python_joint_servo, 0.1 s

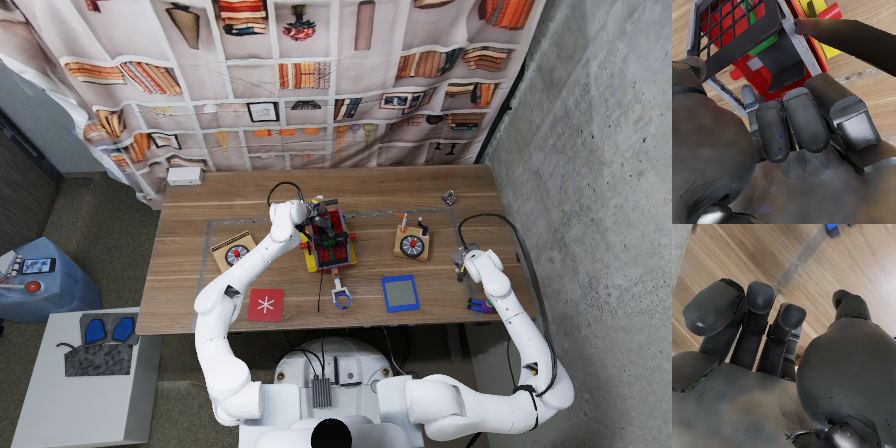R joints -76 -75 19 -115 -35 5 60, 442 -458 145, -23 -34 -91, -97 16 18, 40, tips -53 -134 240, -50 -185 240, -11 -127 173, 11 -126 167, 23 -134 140. L joints -1 26 55 -95 27 49 -62, 597 2 207, -39 -24 -89, 89 17 -43, 40, tips -76 139 221, -74 191 222, -32 149 128, -13 151 125, 2 165 111. Camera -94 9 1419, 51 -2 -86, -4 -100 0
right.servo_j([-1.332, -1.309, 0.328, -2.002, -0.609, 0.079, 1.054])
right.gripper.move(0.040)
right.move_thumb(-0.053, -0.134, 0.240)
right.move_index(-0.050, -0.185, 0.240)
right.move_middle(-0.011, -0.127, 0.173)
right.move_ring(0.011, -0.126, 0.167)
right.move_little(0.023, -0.134, 0.140)
left.servo_j([-0.023, 0.460, 0.966, -1.657, 0.465, 0.855, -1.076])
left.gripper.move(0.040)
left.move_thumb(-0.076, 0.139, 0.221)
left.move_index(-0.074, 0.191, 0.222)
left.move_middle(-0.032, 0.149, 0.128)
left.move_ring(-0.013, 0.151, 0.125)
left.move_little(0.002, 0.165, 0.111)

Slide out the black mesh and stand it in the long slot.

right.servo_j([-1.473, -1.283, 0.386, -2.009, -0.817, 0.186, 1.087])
right.gripper.move(0.043)
left.servo_j([-0.050, 0.480, 1.003, -1.666, 0.410, 0.870, -1.040])
left.gripper.move(0.044)
left.move_middle(-0.032, 0.148, 0.128)
left.move_little(0.002, 0.166, 0.111)
